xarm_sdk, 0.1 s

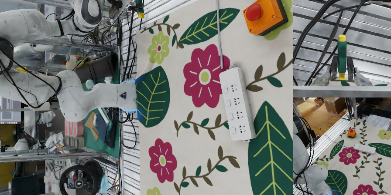R 60 414 49, -1 1 -100, 97 25 -1, 18. Camera 1058 -13 673, -83 0 -56, 56 0 -83
arm.set_servo_cartesian([60.3, 414.1, 49.2, -179.4, -0.9, 104.2])
arm.set_gripper_position(188)

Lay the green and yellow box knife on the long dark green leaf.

arm.set_servo_cartesian([62.2, 409.8, 52.5, -179.7, -0.4, 104.3])
arm.set_gripper_position(26)
